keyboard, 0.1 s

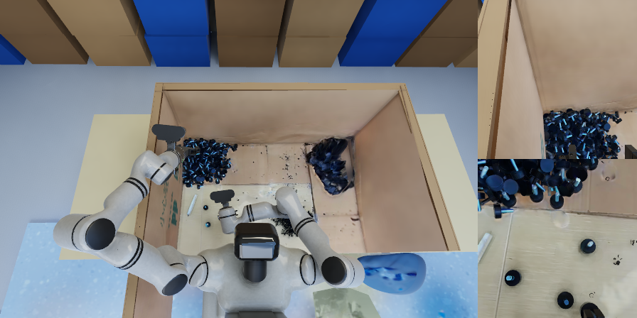R -30 1178 189, -3 98 21, 99 0 13, 5. L -182 859 389, 7 82 57, 99 0 -11, 62. Camera 1237, 2 93 37, 100 -2 0

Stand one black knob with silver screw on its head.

R> f10 x5
